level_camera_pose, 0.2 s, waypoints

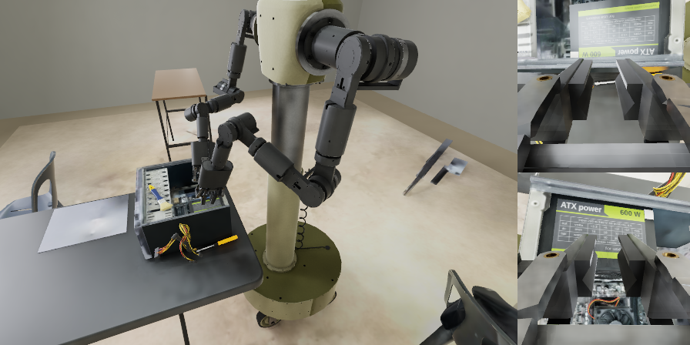R -215 674 847, 6 77 -63, -92 -20 -33, 18. L -186 635 750, -30 92 26, 92 21 33, 20. Base. Camera 876, 0 56 83, 100 0 0
R446668462506577437408480467018 L453659438470592526592521533020 B500500500

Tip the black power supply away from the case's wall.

R446669461506577437408480467020
